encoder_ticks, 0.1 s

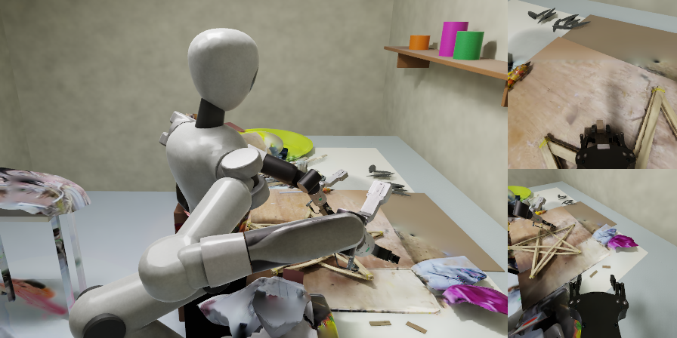R joints -70 31 82 -126 49 34 54, 254 -437 276, 75 31 -58, 38 -93 -1, 69. L joints -63 20 85 -60 -109 23 47, 606 126 15, 56 2 -83, 5 -100 0, 27. Camera -434 -1036 818, 46 82 -35, 87 -49 0
1247,2400,2977,612,2608,2434,2667,69,1332,2271,3019,1364,806,2308,2577,27

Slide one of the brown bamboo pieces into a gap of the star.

1247,2400,2977,612,2608,2434,2667,69,1332,2268,3019,1371,805,2311,2575,19
